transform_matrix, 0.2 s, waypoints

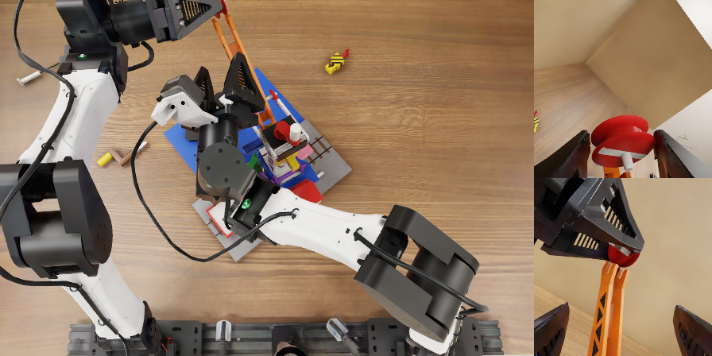R 388 93 311, 99 -3 11, -9 -76 64, 74. L 484 106 336, 23 -97 1, -66 -16 73, 43. Camera 29 21 890, 31 1 -95, -1 -100 -1
right matrix: -0.058 -0.094 0.994 0.388 0.646 -0.763 -0.034 0.093 0.761 0.640 0.105 0.311; gripper: 0.074
left matrix: 0.710 -0.665 0.235 0.484 0.175 -0.156 -0.972 0.106 0.682 0.731 0.006 0.336; gripper: 0.043

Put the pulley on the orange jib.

right matrix: -0.058 -0.094 0.994 0.388 0.646 -0.762 -0.034 0.093 0.761 0.640 0.105 0.311
left matrix: 0.715 -0.667 0.211 0.480 0.154 -0.144 -0.978 0.105 0.682 0.731 -0.001 0.340; gripper: 0.000
